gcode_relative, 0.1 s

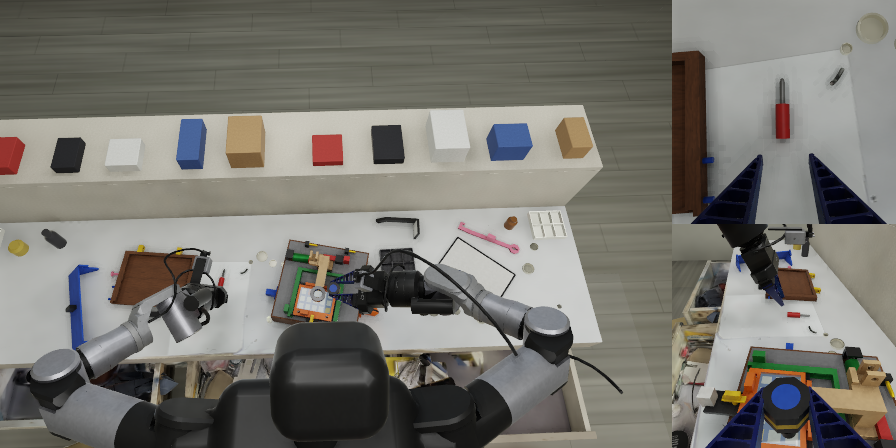R 352 -40 181, 15 93 -35, 99 -13 6, 33. L 398 297 61, 49 -8 -87, -16 -99 0, 39. Camera -1 -26 1341, 42 -2 -91, -4 -100 1

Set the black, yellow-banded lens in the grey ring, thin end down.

T1 G91 G1 X0.5 Y13.7 Z2.4 A1.7 B0.7 C-0.6 S0.0
T2 G91 G1 X0.0 Y0.0 Z0.0 A0.0 B0.0 C0.0 S39.8
